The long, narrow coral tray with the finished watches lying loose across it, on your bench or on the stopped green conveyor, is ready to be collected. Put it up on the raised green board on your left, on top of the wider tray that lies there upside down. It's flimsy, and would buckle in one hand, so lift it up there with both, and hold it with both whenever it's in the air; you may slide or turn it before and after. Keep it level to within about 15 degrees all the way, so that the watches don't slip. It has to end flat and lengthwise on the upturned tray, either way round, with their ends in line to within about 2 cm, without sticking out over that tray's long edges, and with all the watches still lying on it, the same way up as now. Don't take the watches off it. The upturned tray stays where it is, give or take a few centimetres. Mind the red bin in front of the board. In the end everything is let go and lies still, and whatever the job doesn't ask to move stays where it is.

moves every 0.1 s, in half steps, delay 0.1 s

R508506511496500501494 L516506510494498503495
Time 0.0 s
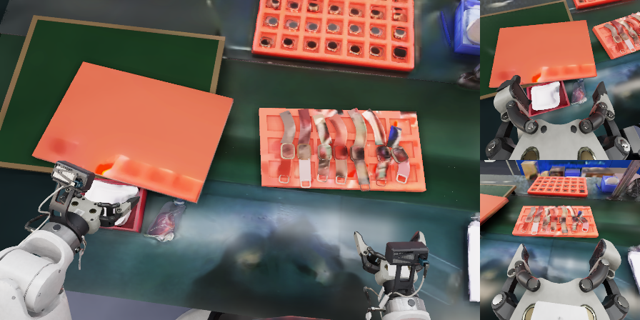C573 R580712277499532595600500501121e575685139 L436703299531555577593499463121e430693178

R517510520492500503494 L529514518490496503495
R532514536490498503485 L557516532487496506486
R541520546486498504488 L571524540481494507488
R553522559483500505478 L595526552481494507478
R557522568483500505483 L604530559479492509483
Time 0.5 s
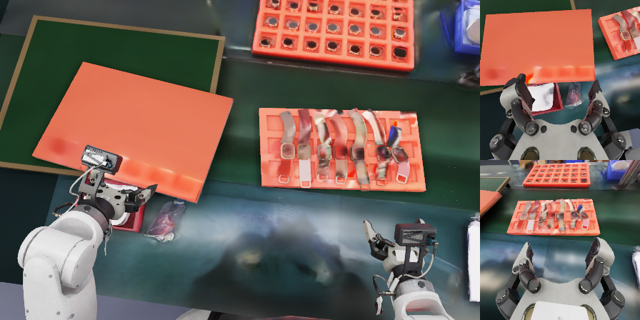C573 R586718284497543590600505501103e580692148 L446709306522567571596500470103e432697189

R562520574483498505475 L614530560479492509476e529514611
R562520574481498507483 L614528560483492509483e537506608
R566518573481500507476 L612532556485494510476
R564518573481498505483 L613532554487492508483
R564520573481498505476 L613534552491492505476
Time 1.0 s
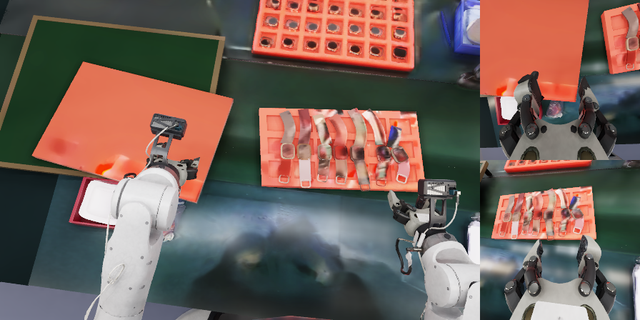C573 R600725301491559580599513501066e591699173 L472719320508580559598504481067e443699214

R560522574481498507483 L611536550491492505483
R559526572479498507479 L608540548493490507480
R559528570479500507487 L610540548497490507487
R557530568481500507493 L610546542501492504493
R555534567479498507500 L607550540503492504500
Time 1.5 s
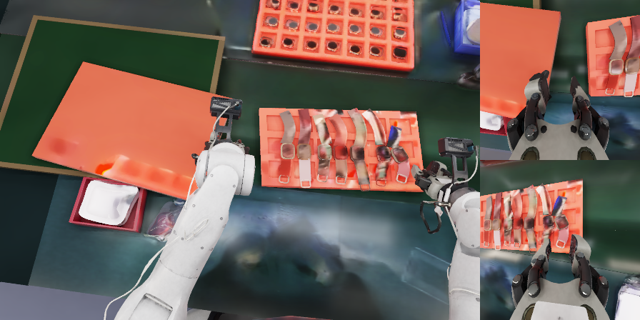C573 R615734318485573567598520500035e601696199 L498730333497583555599509491036e463694230

R549534559481498507500 L592550533503492504500
R543528554485500506500 L581544526502492502500
R532524540487500506500 L559536517502494502500
R521516529490500503500 L544528512502496502500e517470534
R511506517 L521516505e500484524
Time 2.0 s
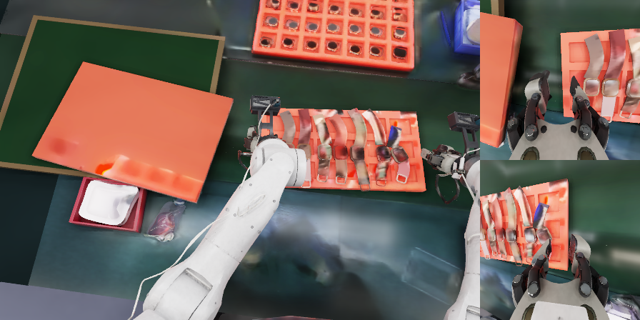C573 R625743330480581555597525498035e605685222 L519741339492582557600510500036e478685238

R501500508 L501500506
L497498505
hold
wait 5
R498516502500498500495 L500514500500498500494
R499530506500498500495 L500528502500498500494
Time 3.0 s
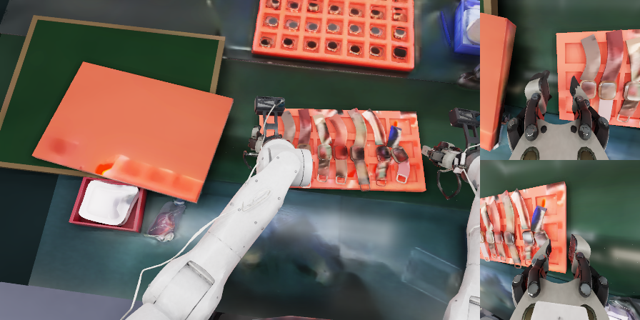C573 R626744332480582554597525498034e605682226 L520743341491581558599511500035e478683241

R495540509 L502538498
R492540515 L502538498
R490534516 L499536496
R490528514 L500532498e496494513
R493520509 L502522498e494494513
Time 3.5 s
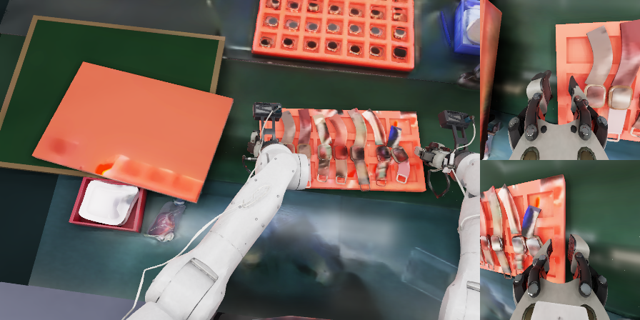C573 R625753335480582554597525498031e604678232 L520752340491581558599511501030e479681242

R495514507 L496512503
R497508505 L500508500
R496504503 L500506498
R498502500500500500469 L501506496500498498471
R500500500500500500469 L501506496500498498471
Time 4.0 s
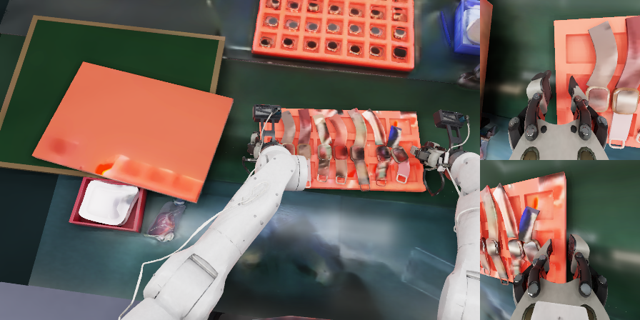C573 R624756336480582554597525498027e603675236 L519754341491581558599511501025e478680244

R502500500500500500478 L499506496498500500482
R502500500500500500478 L499506496498500500482
R502500500500500500478 L499504496498500500482
L499504496
L499506496
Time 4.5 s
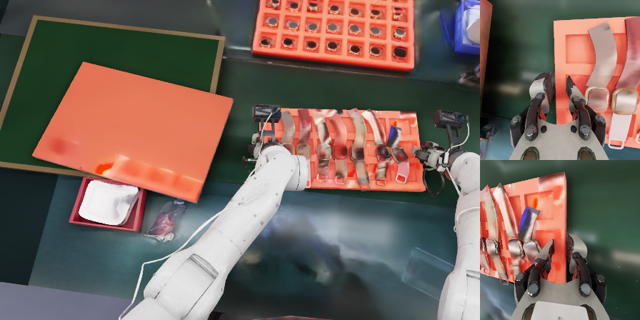C573 R623756336479582554597525499023e603674236 L519754341490581558599511501020e479680244

L499504496
L499504496
L499504496
L499504496
L499504496
L499504496
L499504496
L499504496
L499504496
L499504496
L499504496
R500492502 L500496500
R501486506 L500486502
R500466514 L500468510
R501452518 L501452518
R498432527 L499430531
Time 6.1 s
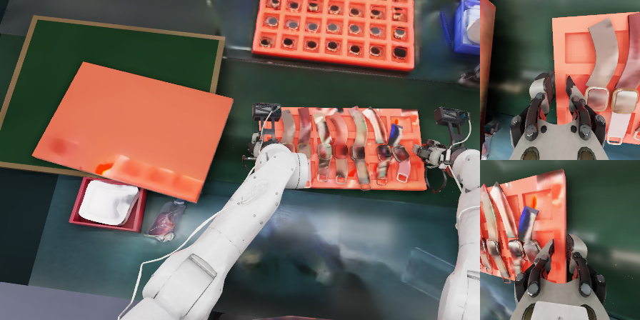C573 R623752337480582553597525499023e603675236 L519751341491582556599511501020e477680244

R493418531 L494410541
R469406537 L471396549508500501490e458494531
R449404536 L449394550508502499490e442498533
R415426525504502501490 L418416547508504501490
R397450512502504502490 L399438540508504501490
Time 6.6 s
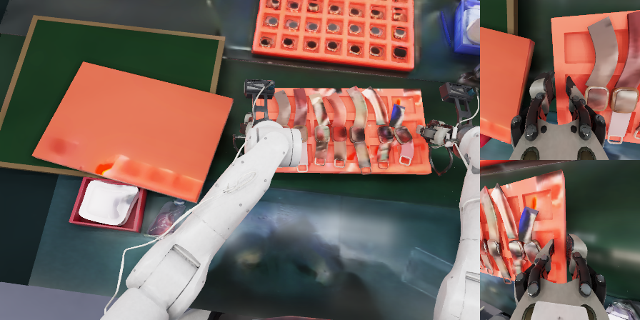C573 R616733343480582553597525497023e601677235 L512733347492583555599510499019e469680249

R385476499502504502490 L387466529506502501490
R382484496502504502490 L385474526506502501490
R379492488502504502490 L384482522504504501490
R379494486502504502490 L384486522504504501490
R379498486500504502490 L384488522504506499490
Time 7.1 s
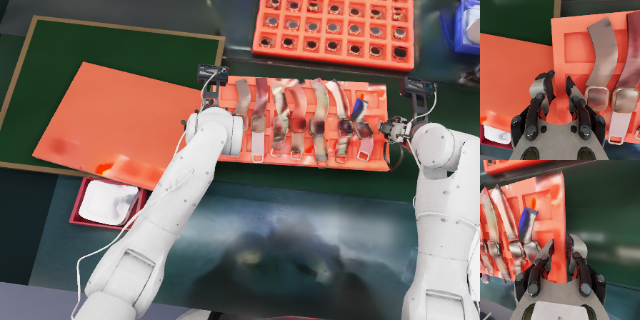C573 R589728342483582555597525492023e589688230 L485727352495582557599510494019e450685248

R379496486500506502490 L384488524504506499490
R378494484502506502490 L385486526504504501490
R378496482502506502490e455518485 L386484523506504501490
R378496484502506502490e454512489 L386486523506506501490
R380496484502506502490 L388486523504506501490
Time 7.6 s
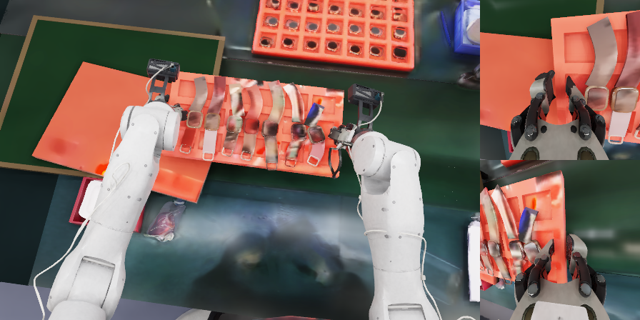C573 R560728338488582556596525485023e577694226 L457728355499582557599510487019e433685245

R378494484500504502490 L388486523504504501490
R376494484500504502490 L386486523504504499490
R377494486500504502490 L386484521504504499490
R377496486500504502490 L386484521504504501490
R377494488502504502490 L388482521506504501490
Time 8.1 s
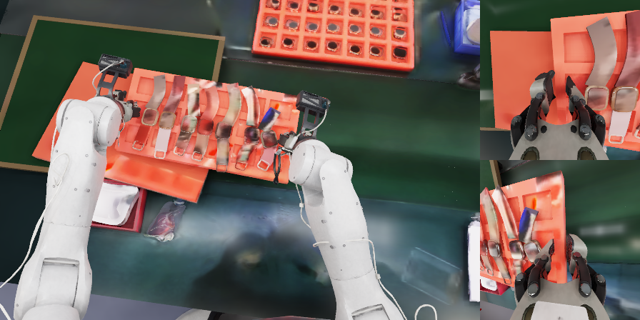C573 R532728334491582556595525479023e562694225 L430728358503583556598510480019e420681244

R377494488500504502490 L386482519
R377494490 L385484515504500501490
R375494493 L385482515
R386494495502500502490 L395484514504500499490
R398496495 L405486512
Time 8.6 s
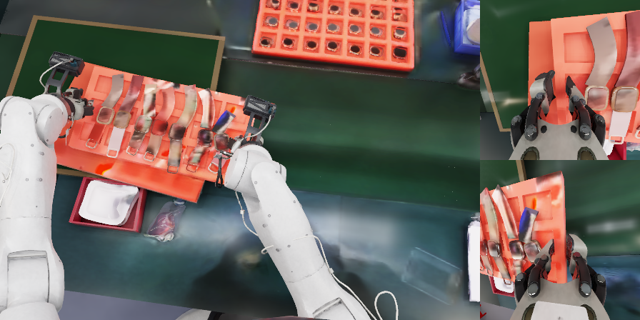C573 R503729332493582557594525476023e546689227 L402728359505582556597510477019e412673246

R415502499 L421492512
R427506499 L433496512
R447510498 L453500511
R464508501 L467502511
R480508501 L484500513
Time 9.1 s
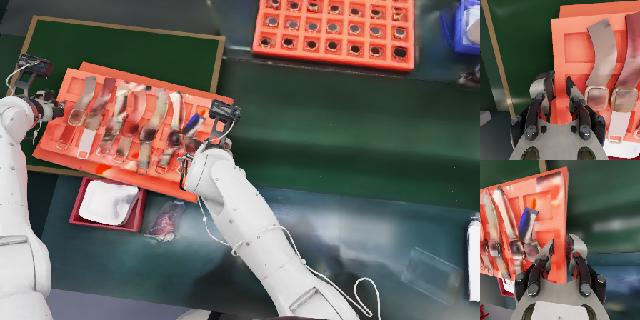C573 R486732331493582557593526475023e538682230 L385731359505582556597510477019e409666251

R490506501 L494496513
R494502501 L500490514
R494498501 L500488512
R496494501 L500484514
R496494501 L502484514
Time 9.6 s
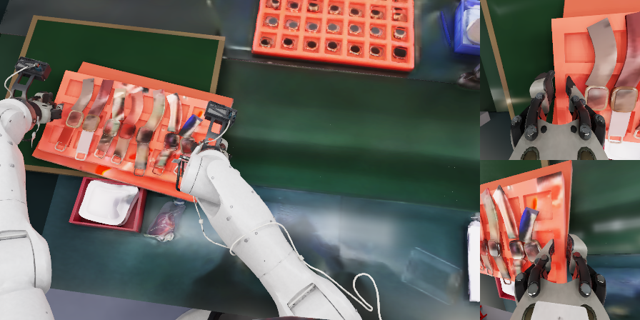C573 R484733332493582557594525476023e538680232 L383733359505583556597509477019e410664253

R496496501 L502484514
R496496501 L502486512
R496498499 L501488510
L501492506
L501494504
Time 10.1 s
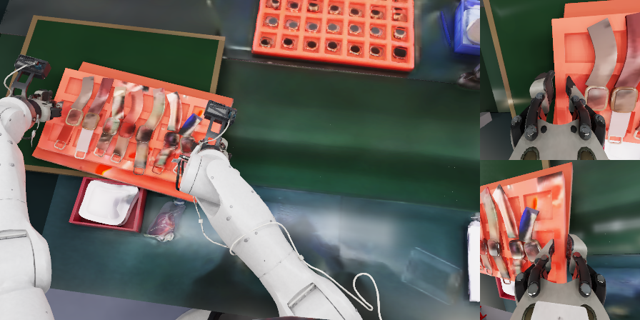C573 R484733332493581558594525476023e538680232 L384732360505582557597510477019e410664253

L501496504
hold
hold
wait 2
R500508500 L500508500
R500518500 L500518500
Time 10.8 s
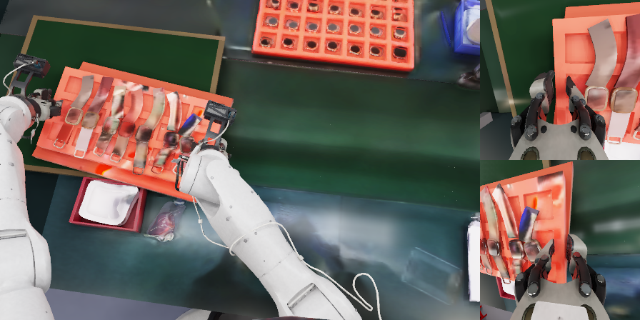C573 R484733332493581558594525476023e537680232 L383732361505581558597510478019e410663253

R502518500 L502520498
R502514500 L502514498
R502506502500500500514 L502510498500500500514
R502504502500500498511 L502508498500500500513
R502502502500500498508 L501508496498500500510
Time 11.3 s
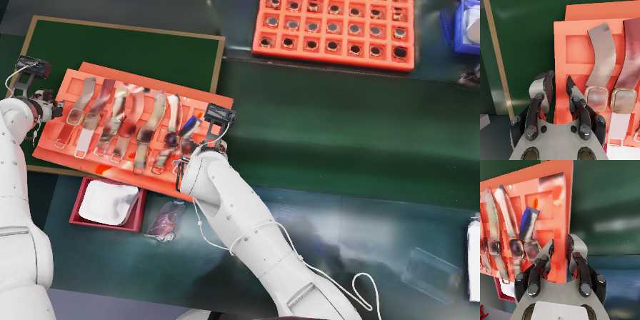C573 R483736331492582557593526475028e537680232 L383734362505581559597510478025e411663254

R505500503 L501508494
L501508494
L501508494
L501506496
R503488491 L500496488
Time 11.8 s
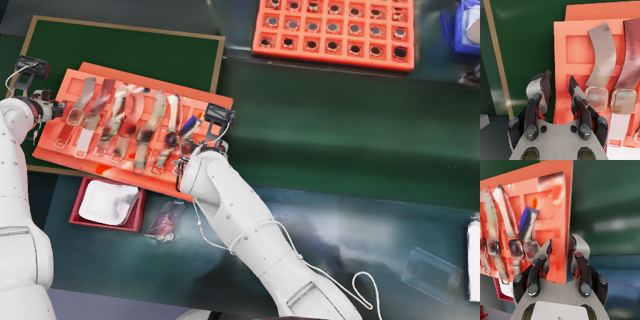C573 R483736331493582557593526475032e538680232 L383734361505581559597510478031e410663253

R505476481 L499484482
R510460460 L489466469
R520452446 L487454457
R529450427500500502540 L479448442500500502540
R537452411499500504540 L475446431500502502540
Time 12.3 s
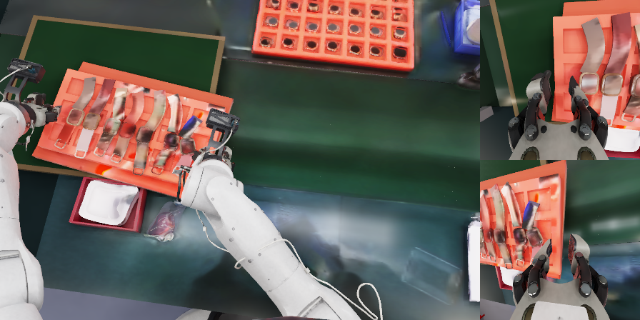C573 R487726323494582557594524476038e542687226 L383727354505581558597509478038e404669243

R543462411499500504540 L471452430500500502540
R544470416500500502540e519542426 L472460433500500502540
R537480436500500502540e502528431 L478474447500500502540
R525488450499500504529 L480482459500500502531
R516496473498502502514 L488492477500500502516
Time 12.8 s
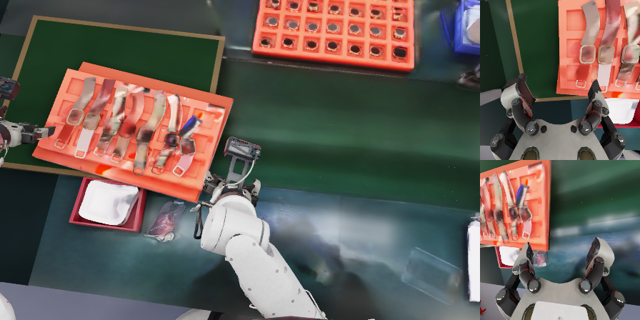C573 R497717304493581558594525476111e546697210 L378717339505581558597510478110e395670227

R505502491500500500505 L493496493500500502506
hold
L496498499
L496498499
L498496500
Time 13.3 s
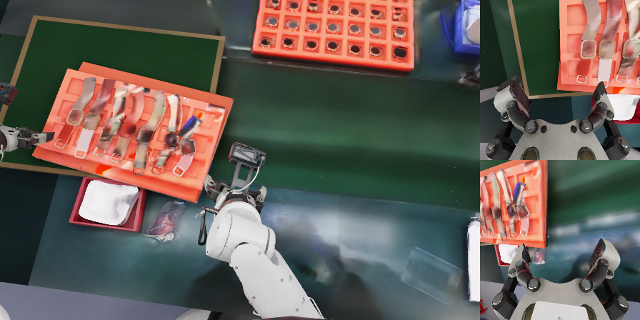C573 R498717302493582557594525476120e547699207 L377716337505581558597511477120e394670224

hold
hold
hold
hold
hold
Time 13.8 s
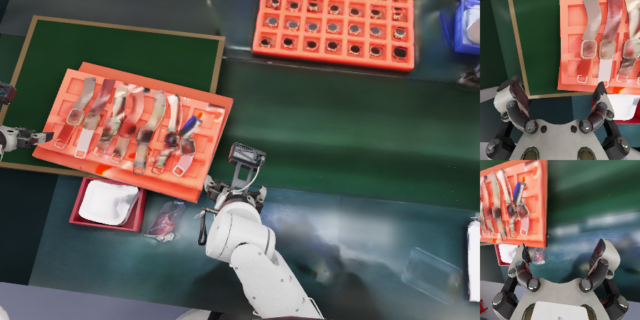C573 R498717301492582557594526476120e547699207 L377716337505581558597511477120e394670224

hold
hold
hold
hold
hold
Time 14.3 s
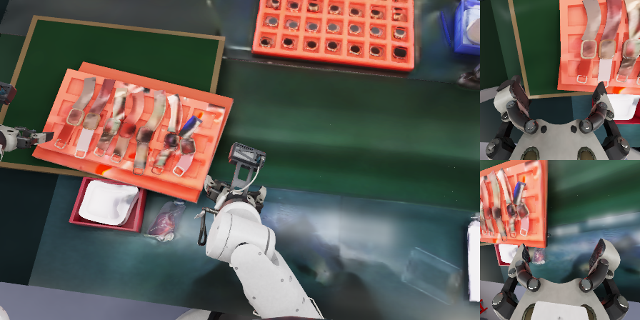C573 R498717301492582557594526476120e547699207 L377716337505581558597511477120e394670224

hold
hold
hold
hold
hold
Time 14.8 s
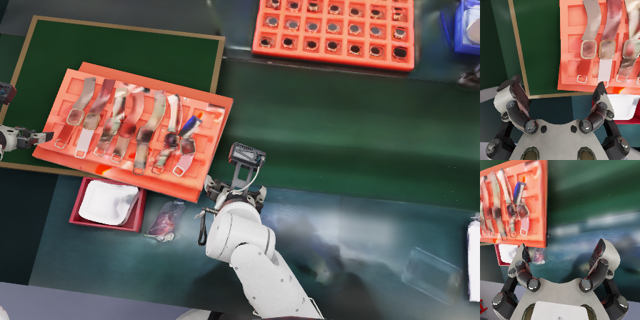C573 R498717301492582557594526476120e547699207 L377716337505581558597511477120e394670224

done
